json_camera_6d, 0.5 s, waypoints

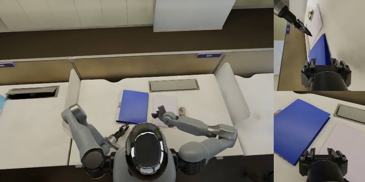R 151 190 1397, -24 -1 97, 90 -37 22, 44. L -66 283 1342, 58 -42 70, -18 77 61, 52. Camera 1344, 0 -52 -85
{"right": {"position": [0.151, 0.190, 1.397], "rotation": [-0.358, -0.928, -0.100, 0.902, -0.372, 0.219], "gripper": 0.044}, "left": {"position": [-0.066, 0.283, 1.342], "rotation": [0.794, 0.481, -0.373, -0.179, 0.770, 0.612], "gripper": 0.052}}

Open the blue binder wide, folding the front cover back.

{"right": {"position": [0.149, 0.190, 1.398], "rotation": [-0.364, -0.926, -0.101, 0.899, -0.377, 0.223], "gripper": 0.044}, "left": {"position": [-0.063, 0.285, 1.347], "rotation": [0.790, 0.485, -0.377, -0.173, 0.764, 0.621], "gripper": 0.052}}
